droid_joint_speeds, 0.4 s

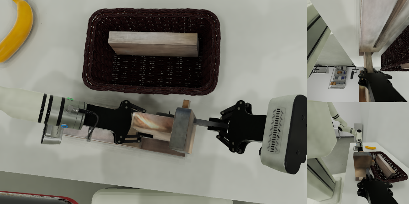R joints 14 48 -141 -96 156 46 -120, 234 -195 180, 16 78 -61, 98 -17 4, 9. L joints -24 -111 119 67 -99 -62 -88, 239 -53 109, -12 -87 -47, 99 -14 1, 28. Camera 134 -200 850, 21 17 -96, 3 -98 -17

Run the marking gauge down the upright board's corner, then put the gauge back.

[0.01, 0.29, -0.09, 0.27, -0.09, 0.00, -0.12, 1.00, 0.00, 0.00, 0.00, 0.00, 0.00, 0.00, 0.00, 1.00]
